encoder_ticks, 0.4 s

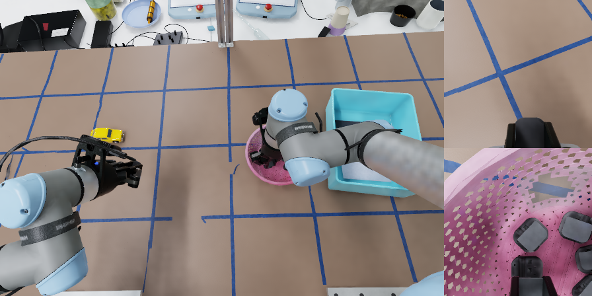R joints 103 -71 117 -136 -90 1, 468 -128 39, 0 0 -100, 20 -98 0, 23. L joints -75 -72 -148 -24 70 32, 417 249 166, 51 -24 -83, -39 -92 3, 25. Camera 167 -10 806, 42 4 -91, -2 -100 -5
3218,1240,3378,504,1020,2057,23,1194,1232,362,1780,2843,2412,25

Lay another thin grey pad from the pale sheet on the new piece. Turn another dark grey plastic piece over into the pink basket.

3221,1246,3377,500,1021,2060,12,1195,1235,354,1797,2828,2412,0
